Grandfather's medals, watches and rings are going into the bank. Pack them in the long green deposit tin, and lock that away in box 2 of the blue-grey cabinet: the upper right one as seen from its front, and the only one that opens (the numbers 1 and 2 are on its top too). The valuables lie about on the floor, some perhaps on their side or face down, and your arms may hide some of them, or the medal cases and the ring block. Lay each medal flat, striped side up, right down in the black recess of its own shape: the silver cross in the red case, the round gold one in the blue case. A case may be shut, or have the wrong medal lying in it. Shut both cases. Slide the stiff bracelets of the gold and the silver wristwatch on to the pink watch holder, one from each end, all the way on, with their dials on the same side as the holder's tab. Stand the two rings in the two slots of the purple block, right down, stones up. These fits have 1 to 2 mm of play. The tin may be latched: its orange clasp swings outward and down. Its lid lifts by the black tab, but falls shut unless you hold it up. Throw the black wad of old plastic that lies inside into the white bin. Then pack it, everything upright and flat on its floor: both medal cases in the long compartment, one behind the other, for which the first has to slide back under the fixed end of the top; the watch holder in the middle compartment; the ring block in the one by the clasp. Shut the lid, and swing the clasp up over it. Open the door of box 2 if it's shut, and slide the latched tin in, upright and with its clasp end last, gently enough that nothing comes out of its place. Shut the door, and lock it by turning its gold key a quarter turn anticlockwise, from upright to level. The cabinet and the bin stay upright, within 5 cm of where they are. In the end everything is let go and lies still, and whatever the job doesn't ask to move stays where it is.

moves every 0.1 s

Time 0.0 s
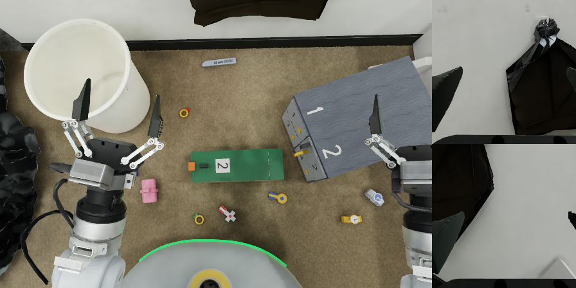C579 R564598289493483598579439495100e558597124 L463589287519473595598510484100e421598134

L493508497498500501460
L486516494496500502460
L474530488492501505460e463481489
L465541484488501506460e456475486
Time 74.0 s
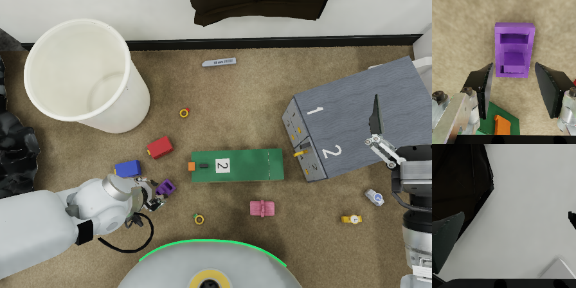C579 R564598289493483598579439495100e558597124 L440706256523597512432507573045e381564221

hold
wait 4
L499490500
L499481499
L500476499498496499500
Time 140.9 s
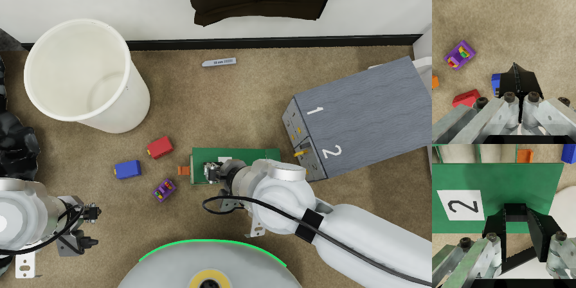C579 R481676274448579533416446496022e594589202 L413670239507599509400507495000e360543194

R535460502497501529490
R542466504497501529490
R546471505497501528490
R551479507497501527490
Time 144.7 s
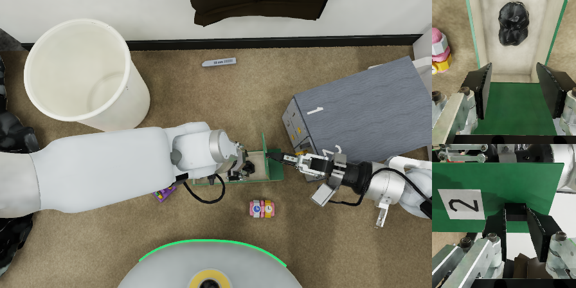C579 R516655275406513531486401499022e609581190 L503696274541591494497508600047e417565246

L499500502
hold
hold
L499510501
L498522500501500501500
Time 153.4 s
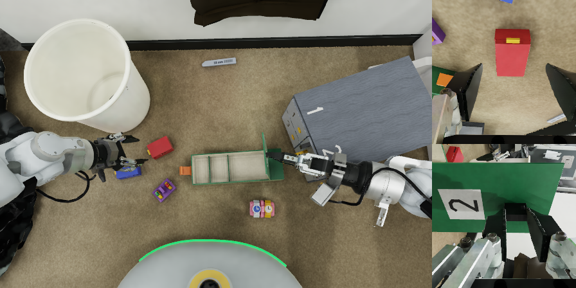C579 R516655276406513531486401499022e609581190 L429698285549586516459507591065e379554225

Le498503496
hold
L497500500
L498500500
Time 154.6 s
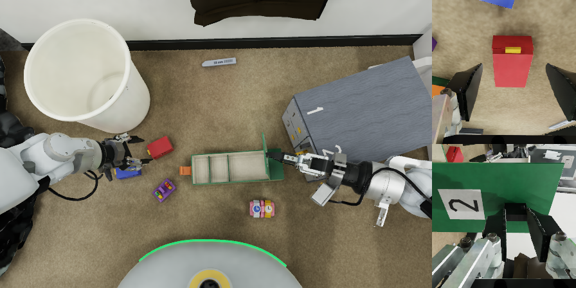C579 R516655276406513531486401499022e609581190 L430706286549586516459507591065e383561226

L506526503
L503519502
L501509503
L502503501
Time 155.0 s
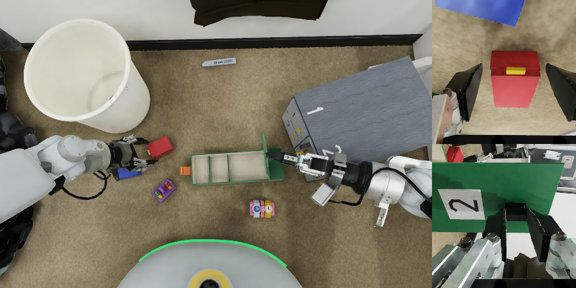C579 R516655276406513531486401499022e609581190 L431713286549586516459507591065e388567227

L502500502
L503500501
L503500501
L503500501
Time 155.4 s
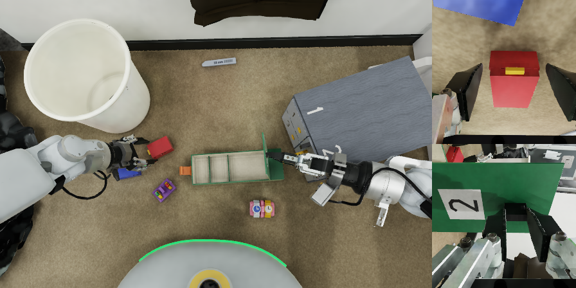C579 R516655276406513531486401499022e609581190 L431713287549586516459507591065e389567227

L502500501
hold
L501500500500500500468
L501500500500500500468
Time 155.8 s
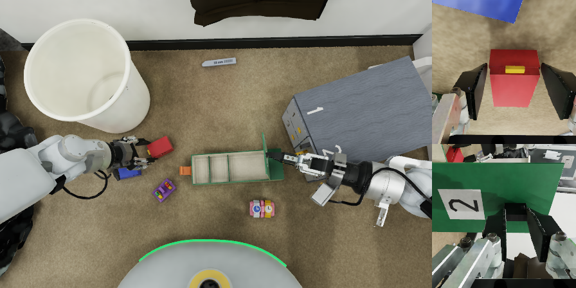C579 R516655276406513531486401499022e609581190 L431713287549586516459507591051e389567227

L500500500500500500478
L500500500500500500489
L500500500500500500489
L500500500500500500489
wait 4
L500490500
L500480500
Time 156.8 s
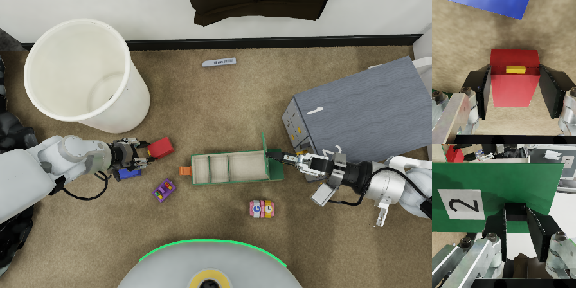C579 R516655276406513531486401499022e609581190 L432711286549586516459507591046e387565227

L509469501501502500490
L519464499501505500490
L544465494500508499490
L559469492501509499490
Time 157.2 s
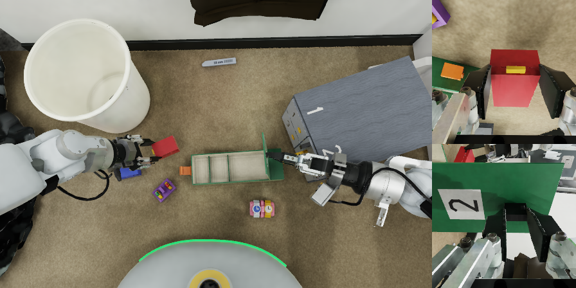C579 R516655276406513531486401499022e609581190 L442699284549586513464506593046e383558228

L569477489501510498490
L570483488500511499490
L569489488500511500490
L569492491501511499490e525512517
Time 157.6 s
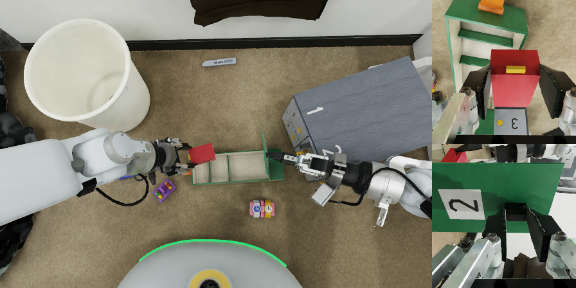C579 R516655276406513531486401499022e609581190 L470693279551586505479507597046e390558234

L567497491500511499490e530516517
L566501491500510499490
L555507493500509500490
L543511495500508500490
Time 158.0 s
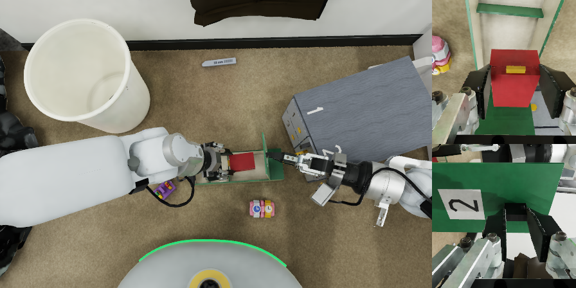C579 R516655276406513531486401499022e609581190 L495694274552585498493507599046e404564240

L525513498501506501490
L514513498501504501490
L505508499
L500504500
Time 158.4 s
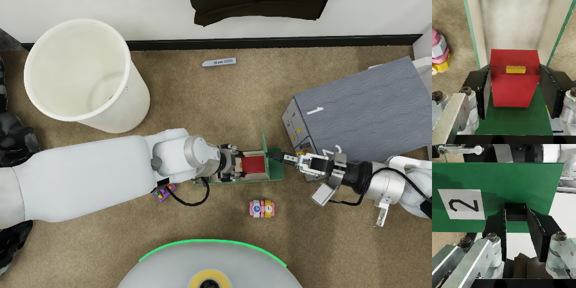C579 R516655276406513531486401499022e609581190 L502698274552585496497507600046e410567242

L498501501
hold
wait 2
L498502500
L497503500
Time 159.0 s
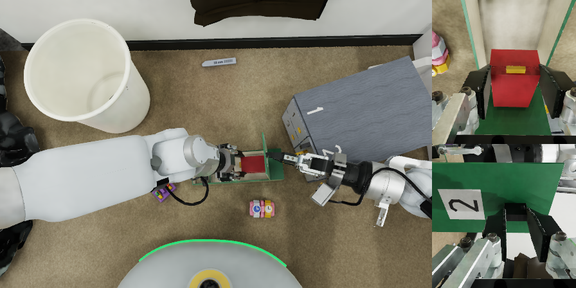C579 R516655276406513531486401499022e609581190 L501698274552585496497506600046e411568242

L498509500
L499515500
L499522499
L498527499
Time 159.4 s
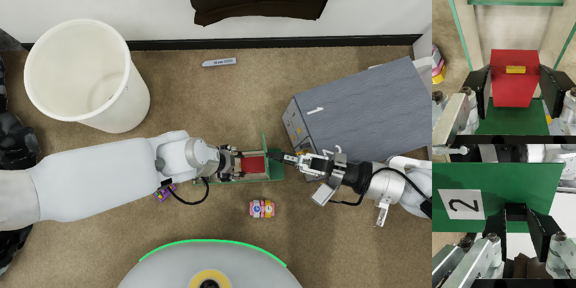C579 R516655276406513531486401499022e609581190 L501704274552585496498506600046e414571241

L503525500
L509521501
L516512502
L518506502
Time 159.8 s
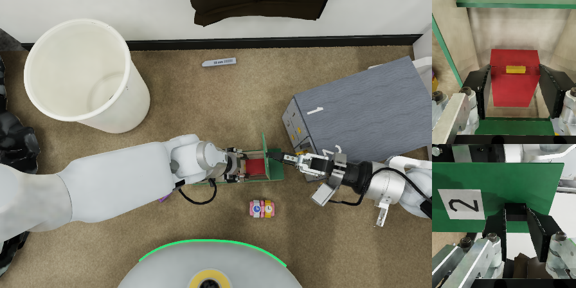C579 R516655276406513531486401499022e609581190 L505711274552586496498506600046e421576240

L517502503
L515500502
L512501502
L512501502
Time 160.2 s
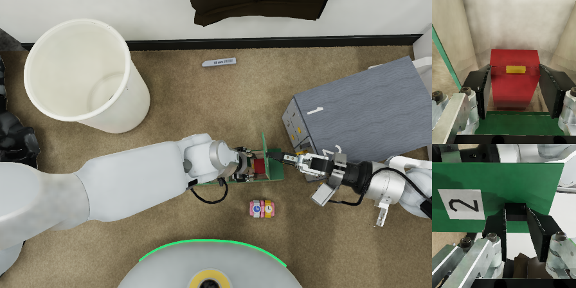C579 R516655276406513531486401499022e609581190 L511712274551586496498506600046e426578240

L507500501
L502500501e500504496
Le498504496
hold
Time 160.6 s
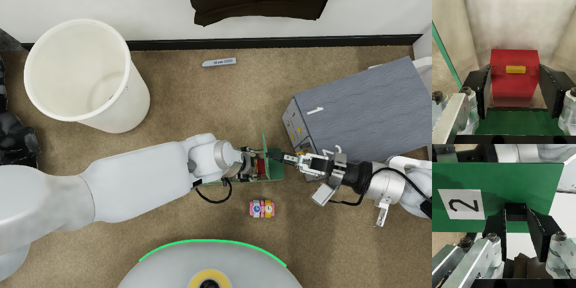C579 R516655276406513531486401499022e609581190 L513712274552585496498506600046e427579239

hold
hold
hold
hold
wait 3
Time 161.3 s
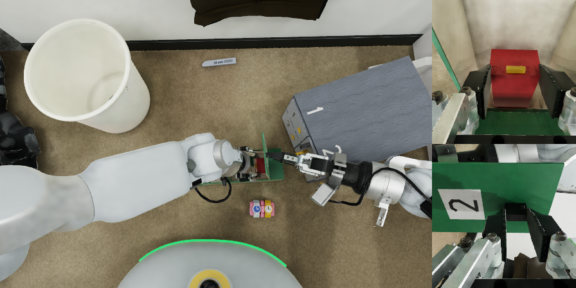C579 R516655276406513531486401499022e609581190 L513712275552586496497506600046e426579239

L500500499499500500514
hold
hold
L501500500500500500496
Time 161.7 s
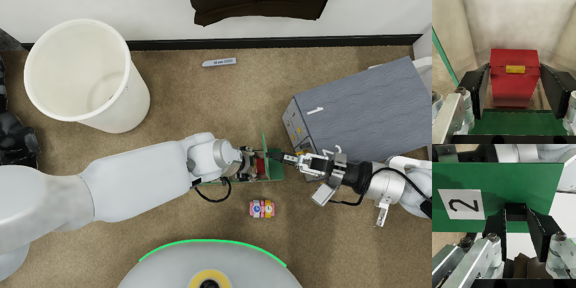C579 R516655276406513531486401499022e609581190 L513712274552586495498507600051e426579239

hold
hold
hold
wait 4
L495491500
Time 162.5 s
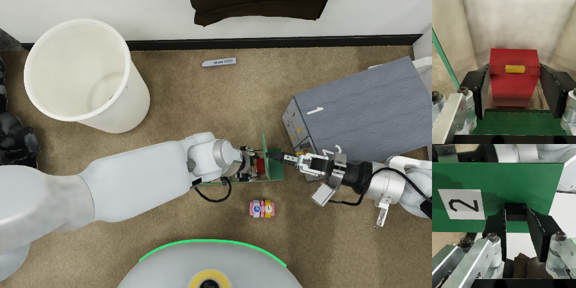C579 R516655276406513531486401499022e609581190 L512711274551586495498507600049e425578240

L491481499
L483466500
L479456500
L464460501500499500500
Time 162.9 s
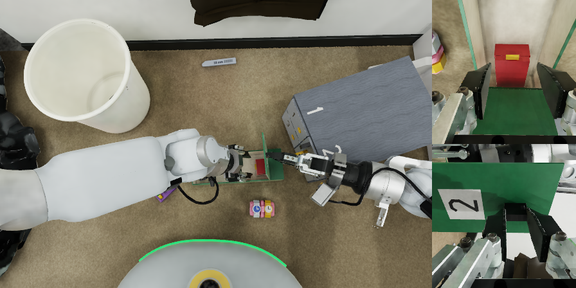C579 R516655276406513531486401499022e609581190 L504699274551586495497507600049e413570241

L451469500499498501500
L437480498
L433485497499498502500
L430491496499498503500
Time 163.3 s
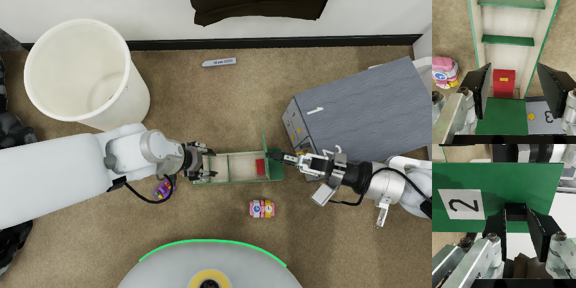C579 R516655276406513531486401499022e609581190 L478692274549587496493509599049e394559237

L432493497500498503500
L430496497500497504500
L429497496500497504500
L430498497500498504500
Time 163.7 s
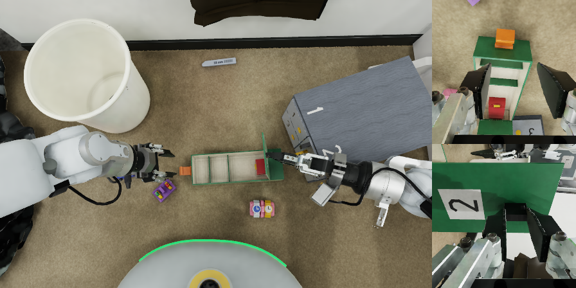C579 R516655276406513531486401499022e609581190 L450690273545589497489509599049e381552229

L429500497499497505500
L429504498500497506500e480491477
L430506498500497506500e483495478
L442511497500496505500
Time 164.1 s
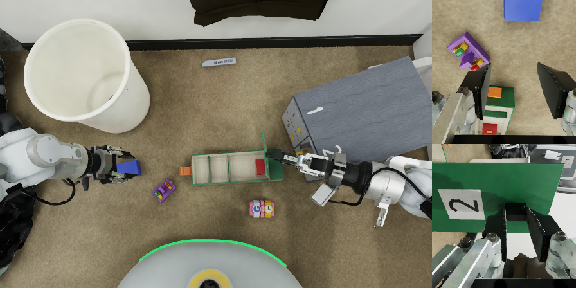C579 R516655276406513531486401499022e609581190 L423692274538593499484508598049e374548222

L452514498500497505500
L469515497500498504500
L478515497500499503500
L490509497
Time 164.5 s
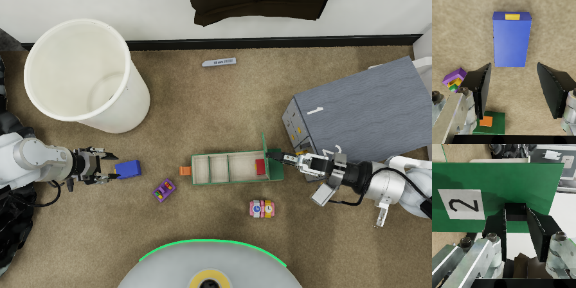C579 R516655276406513531486401499022e609581190 L411697274534594500481507598049e373549220

L496503498
hold
hold
L501510499500500500517
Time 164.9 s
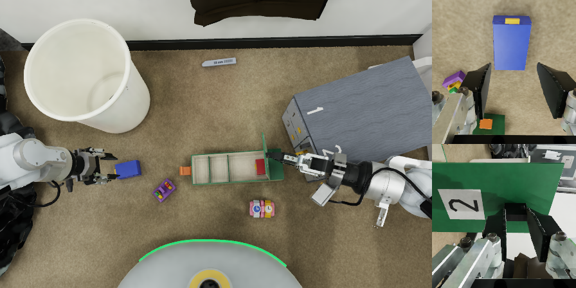C579 R516655276406513531486401499022e609581190 L411697274533594500481506598051e374550221

L503520500500500500517
L505530499499500501512
L504534500
L503527500
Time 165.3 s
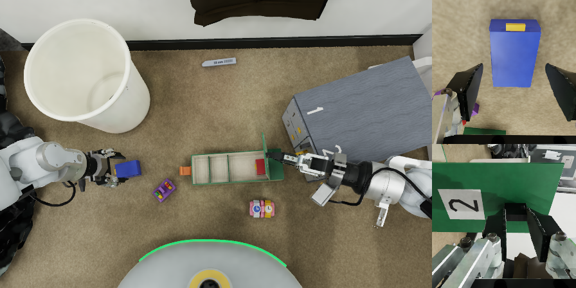C579 R516655276406513531486401499022e609581190 L413709274533594499482507598065e380558224

L499519499
L498509501
L499503501
hold
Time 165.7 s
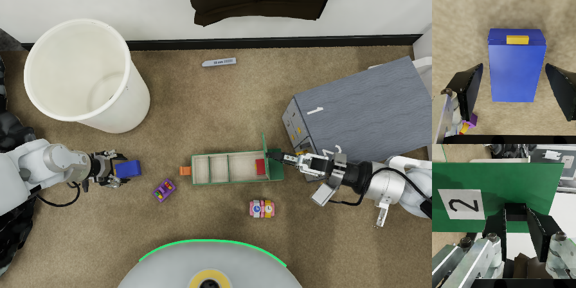C579 R516655276406513531486401499022e609581190 L412712274532595499482507598065e382561225

hold
hold
L501500500500500499469
L501500500500500500469
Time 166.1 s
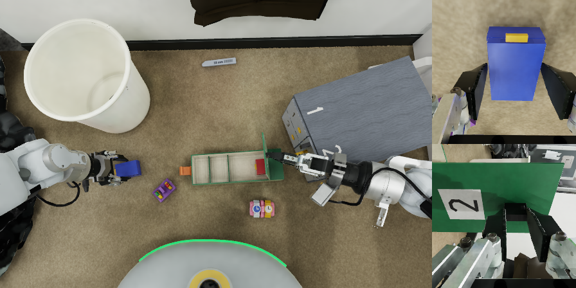C579 R516655276406513531486401499022e609581190 L413712274533594500482507598051e382561224

L500500499500500500478
L500500500500500500489
L500500500500500500489
L500500499500500500489
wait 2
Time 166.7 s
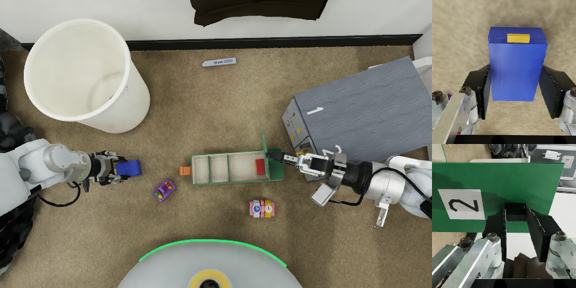C579 R516655276406513531486401499022e609581190 L413712274533594500481507598046e382561224

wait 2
L500490500
L500480500
L510471504
L522467505501502499490
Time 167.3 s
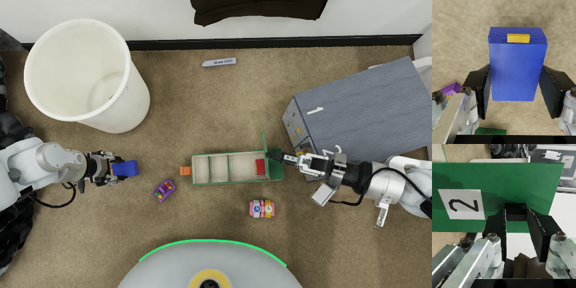C579 R516655276406513531486401499022e609581190 L415704273532595499481507598046e379556224

L547470506501504498490
L562475507500504499490
L574480507500505498490
L577483508501505498490
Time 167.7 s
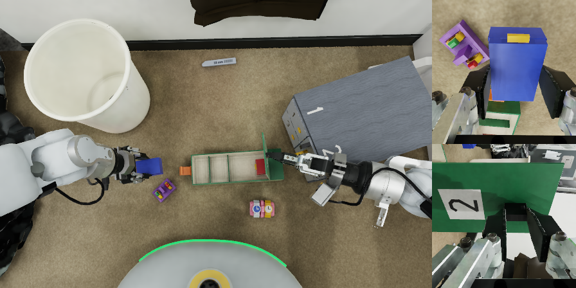C579 R516655276406513531486401499022e609581190 L434697273532595497486508599046e380553227

L574487506501504499490
L575489505501504499490
L575491506501504499490
L574493506501504499490
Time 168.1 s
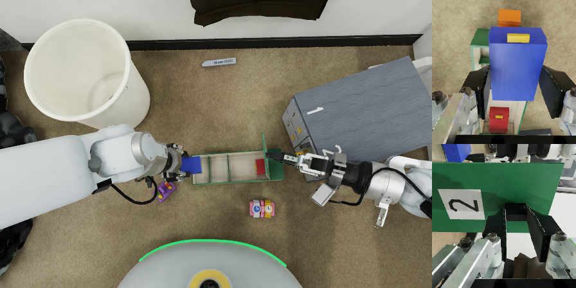C579 R516655276406513531486401499022e609581190 L467693274532595496491507599046e394559237

L572497505500504499490
L569500503500503499490
L557505503
L548509502500502499490
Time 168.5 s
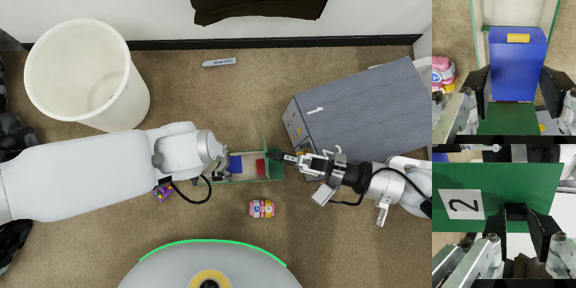C579 R516655276406513531486401499022e609581190 L493694273533594495496507600046e410565243

L530512502e531507510
L519511503e524503508
L505507504
L501501505
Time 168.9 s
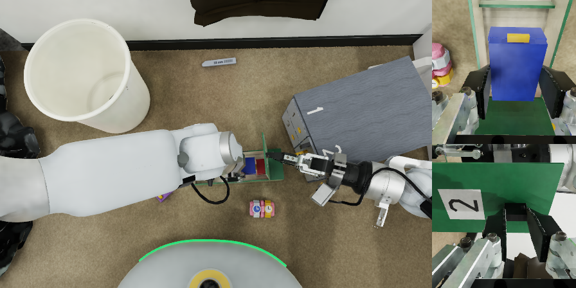C579 R516655276406513531486401499022e609581190 L500698273533594494496507600046e418568245

L500499503
L500499502
L500499502
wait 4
L501501500
L501502501
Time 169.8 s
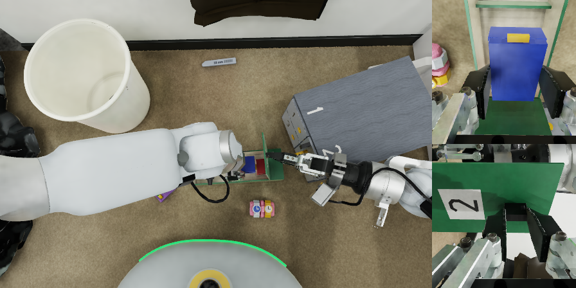C579 R516655276406513531486401499022e609581190 L500697274533594495496507600046e418568245

L501510500
L500518499
L499524496e514509499
L498525496e515509499
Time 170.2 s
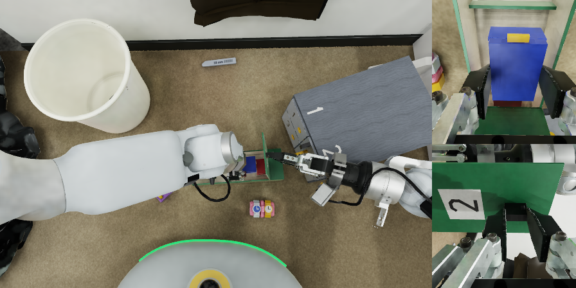C579 R516655276406513531486401499022e609581190 L501704275534594495496507600046e422570245

L497521498
L497519498
L497517496
L497514495
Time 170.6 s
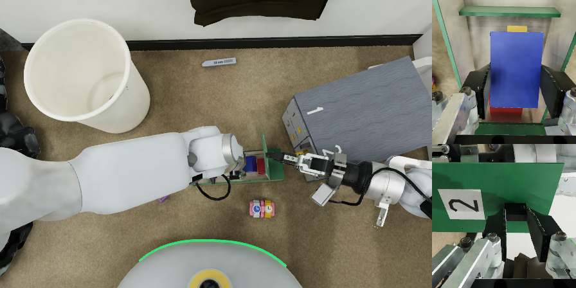C579 R516655276406513531486401499022e609581190 L501708275534594495496507600046e425572244

L500500500
L500500500500500500490
L499497499
L498497499
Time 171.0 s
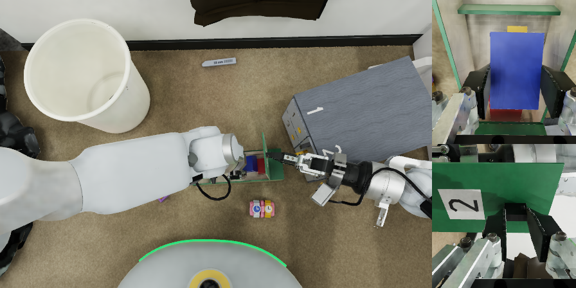C579 R516655276406513531486401499022e609581190 L502708275534594495496506600046e426572244

L499498499
hold
hold
hold
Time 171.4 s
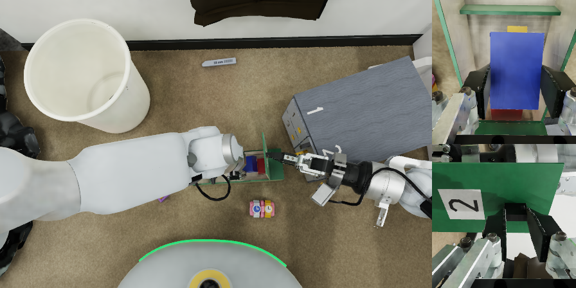C579 R516655276406513531486401499022e609581190 L501708275534594495496507600046e425571244

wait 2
L500491501
L500482501
L502474502
L503471500
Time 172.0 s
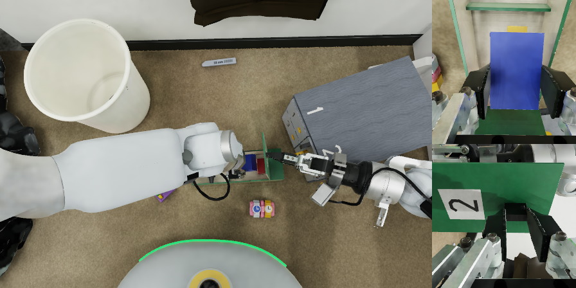C579 R516655276406513531486401499022e609581190 L501702275533594495496507600046e422569246

L503475500
L503479500
L502489500
L502496500e501494504
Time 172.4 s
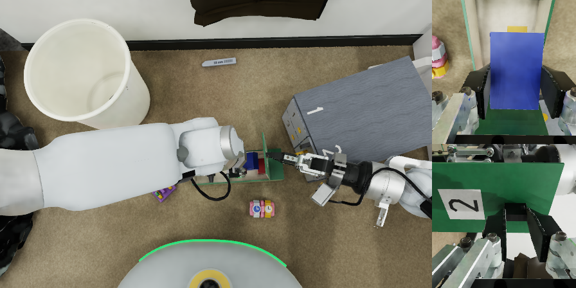C579 R516655276406513531486401499022e609581190 L501694276534594495496507600046e418564247

Le502496503
hold
L502500499
L502500498
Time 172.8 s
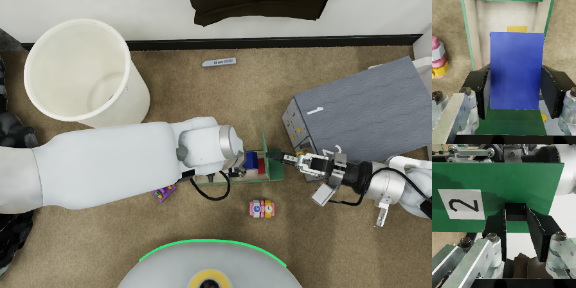C579 R516655276406513531486401499022e609581190 L501694276534594495496507600046e418563248

hold
hold
hold
hold
L497506499500500504490
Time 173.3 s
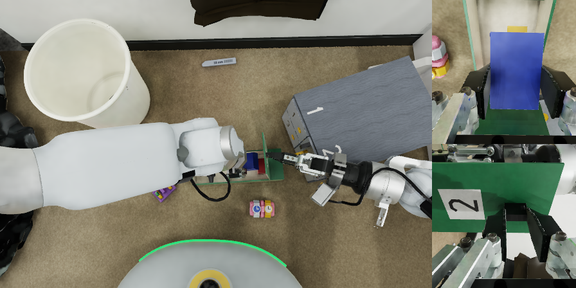C579 R516655276406513531486401499022e609581190 L501694275534594495496507600046e419563248

L494512497499500508490
L494518495498500511490
L493521494498499512490
L496521495498499507490
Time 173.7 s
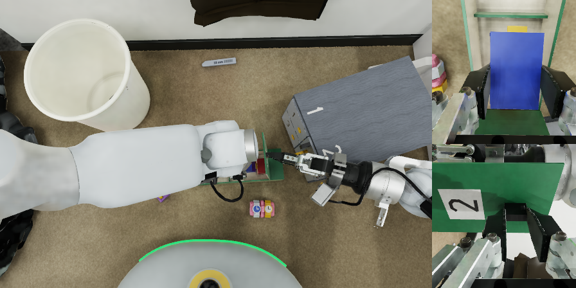C579 R516655276406513531486401499022e609581190 L500700274520598494495507600046e428566249

L498519498e517503502
L495518500e512502501
L495515502
L497513501
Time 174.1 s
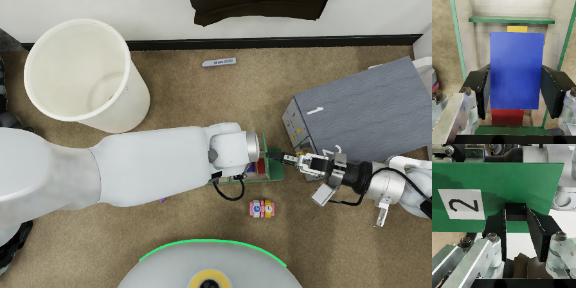C579 R516655276406513531486401499022e609581190 L499705275519598494495507600046e433567249

L497513497
L498508497
L498504498
L499502498
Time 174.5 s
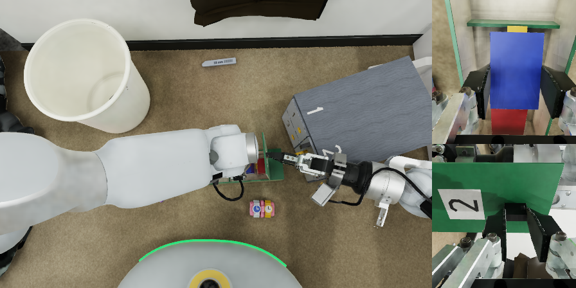C579 R516655276406513531486401499022e609581190 L499708274519598494494507600046e435569248

L499502498
L499502498
L499502498
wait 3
L500502500
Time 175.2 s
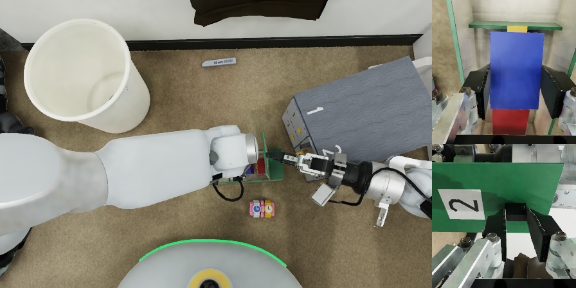C579 R516655276406513531486401499022e609581190 L499709274518598493494508600046e435569248

L501504500
L502505500
L503505500
L503506499
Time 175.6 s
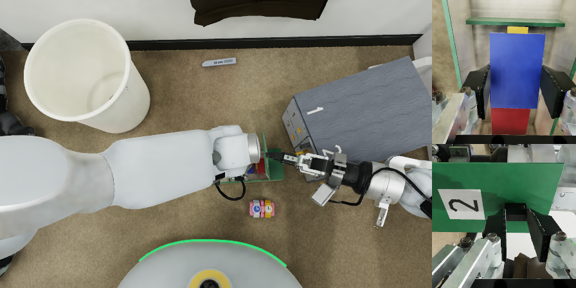C579 R516655276406513531486401499022e609581190 L500710274518598493494508600046e436570247

L502506499
L500505499
L499503499
L498502499
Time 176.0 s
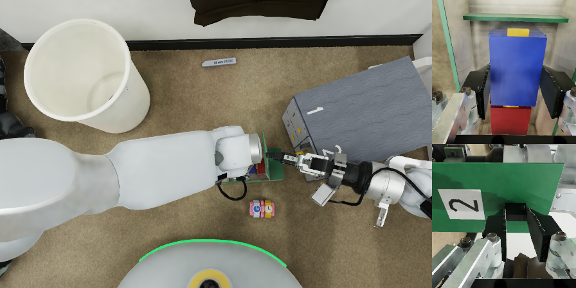C579 R516655276406513531486401499022e609581190 L501711274519598493495508600046e438571247

L498502499
L498502499
L498502499
L498501499
L498501499
L498502499501501500514
L498502499501501500505
L498501498
